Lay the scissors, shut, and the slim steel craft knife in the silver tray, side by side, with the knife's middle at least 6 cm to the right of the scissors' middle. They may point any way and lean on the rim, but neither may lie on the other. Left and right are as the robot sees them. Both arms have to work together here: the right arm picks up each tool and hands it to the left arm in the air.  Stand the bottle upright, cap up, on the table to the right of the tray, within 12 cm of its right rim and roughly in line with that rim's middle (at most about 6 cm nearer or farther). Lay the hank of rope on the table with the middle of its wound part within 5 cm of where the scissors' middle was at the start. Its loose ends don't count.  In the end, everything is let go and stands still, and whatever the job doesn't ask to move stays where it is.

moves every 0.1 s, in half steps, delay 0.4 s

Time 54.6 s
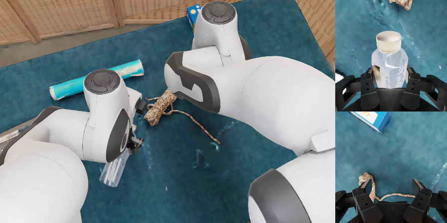C570 R530726351500600499581499442071e555595258 L471729302504599490590492457047e458589221

L456474524547518471490
L456472526547518473490
L455472529547518473490
L456472532547518473490
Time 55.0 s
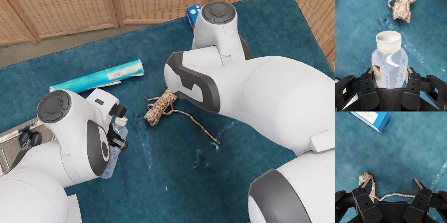C570 R530726351500600499581499442071e555595258 L467726306520598509586487450047e456587215

L462470534545518471490
L466466539547518467490
L466464546549518466490
L465466549549518466490
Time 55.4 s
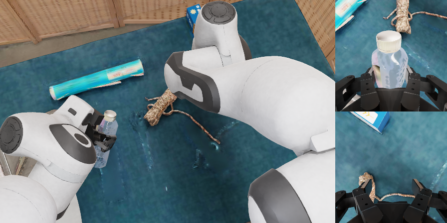C570 R530726351500600499581499442071e555595258 L460722310535589529579488440047e454586213

L462470551549516466490
L462476553549516468490
R481500494 L465488549548516469490
R462500488 L470498547546514469490
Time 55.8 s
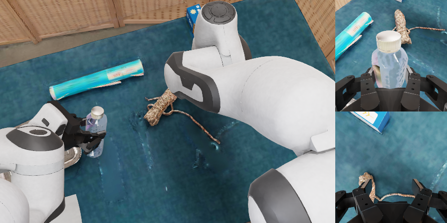C570 R530726351500600499581499442071e555595258 L454716314553572545571491430047e450587214

R437500479 L476528542533510477490
R420500474 L479554537521504486490
R411500469 L487556534513502492490
R415500470 L495546528508500494490
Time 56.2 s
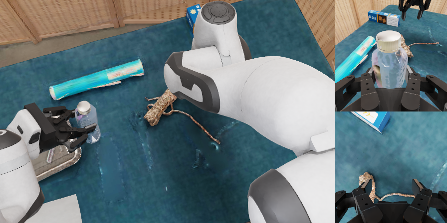C570 R529726350500600499582499442071e554595258 L450712318565554553565496424047e446588217

R439500480 L496528524508500494490
R451502484 L495514522508500496490
R459502489 L495508522508498496490
R463502490 L496506520508498496490
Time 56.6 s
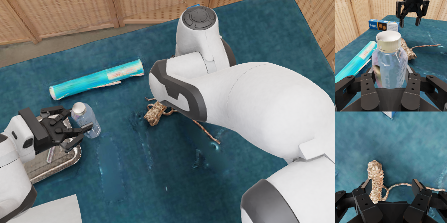C570 R516726346500600499582500443071e552596256 L448719320570546555562498422047e441593227

R463500490 L496506518508498496490
R473500493 L497506516508498496490
R475500492 L497506516508498496490
R479500493 L497506516508498496490
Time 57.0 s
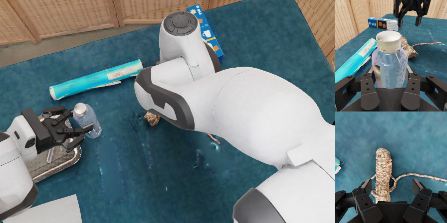C570 R509726344500600499582500443071e550596255 L447720321571546554562499421047e440594229

R479502493 L497506516508498496490
R479502493 L498506514506498496490
R477502493 L499506510
R479500493 L500504506
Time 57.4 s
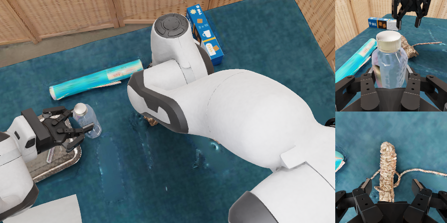C570 R505726342500600499582500443071e548596255 L447721321570545555562499421047e440594230

R485500495
R490500497
R494500498
hold
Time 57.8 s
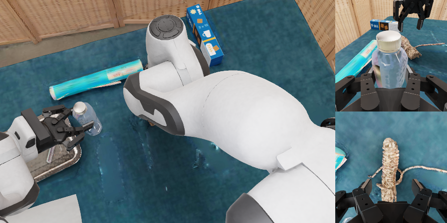C570 R503726341500600499582500443071e547597255 L447722322571543557563500422047e439595232

hold
hold
hold
hold
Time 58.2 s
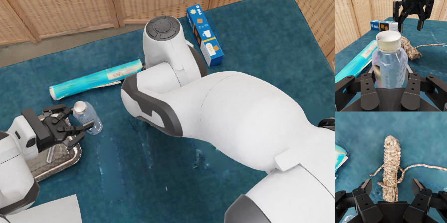C570 R501726341500600499582499443071e547597255 L447722323571542557562500422047e439596232

hold
hold
R499518502 L499498497500500500538
R499536502500502500500 L499498497500500500538
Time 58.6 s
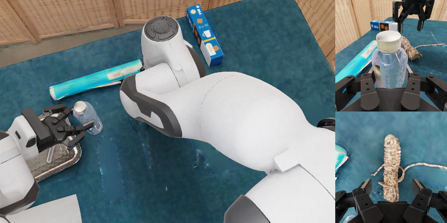C570 R501726341500600499581499442071e547597255 L447722323571542557562500422047e439596232

R497560501500504500500 L499498497500500500538
R494578504502506501500 L501498498500500500530
R491582508503506503500 L490480491500500500522
R491580510503504505500 L482464484500500500513
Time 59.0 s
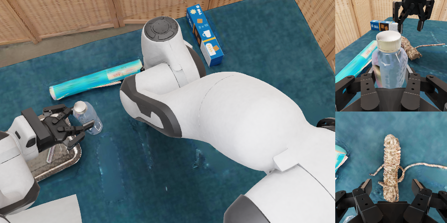C570 R501727340501600499581499442071e546598256 L447722323571542557562500422055e439596232

R491560510504504506500 L469440473500502500505
R490542511504502506500 L463420460
R490524511504502508500 L462414454
R488514511504502508488 L462408450
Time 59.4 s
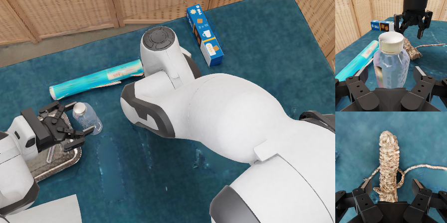C570 R502736340503600498580496441071e543601259 L446721323571542557563500422082e439595231

R491510510504502508488 L465406446
R491508510504502508492 L467410447
R491508508504502508500 L470416450
R491506508504502508500 L475424454495502496500
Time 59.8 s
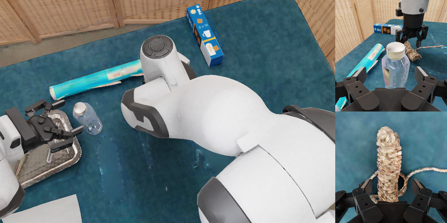C570 R502743340504600498580496440070e540604262 L440713320570542558563502422084e439592225

R491504508504502508500 L480436458495502496500
R493504508504502508500 L485448461495502496500
R493502508504502508500 L490458465494502498500
R496502505503500505500 L497472472494502498500
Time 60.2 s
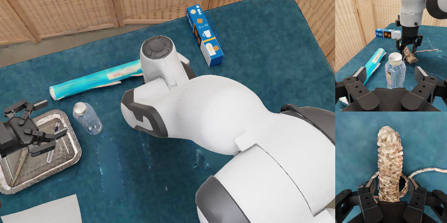C570 R501744340504600498580496440059e539605262 L434700316570542558563503422084e441588214

L498476474495502496500
L500478475495504496500
L498478474495504496500
L495478475495504496500
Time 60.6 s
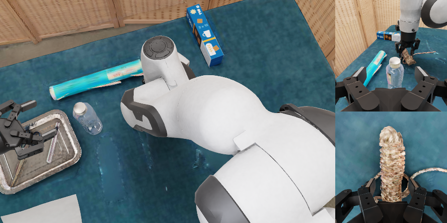C570 R501744341502600499579498439059e539605262 L430693312570542558563502423084e443586208

L493476477
R501500496 L493476477
R501500496 L496480480
L499486483
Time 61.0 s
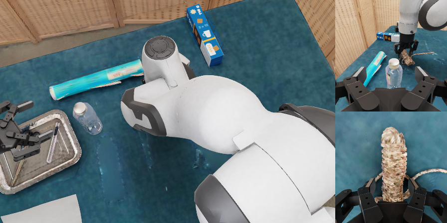C570 R500745341501600500579499439059e539605263 L429691311570542558563502422084e443586205

L503490484
L503492484
L503494484
L503494484
